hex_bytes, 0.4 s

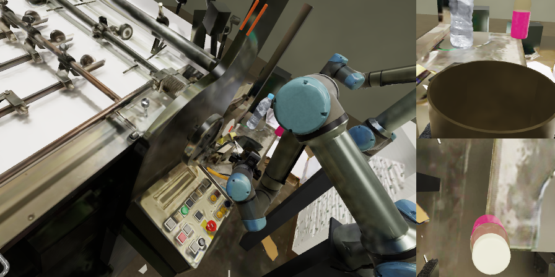R 753 417 1060, 0 100 1, -89 0 45, 88. L 428 573 658, 43 34 84, 89 1 -46, 79. Camera 479, 25 60 76, 92 -39 0

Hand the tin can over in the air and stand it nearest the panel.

7F57FE8168078037FD0698008008008008008007F8
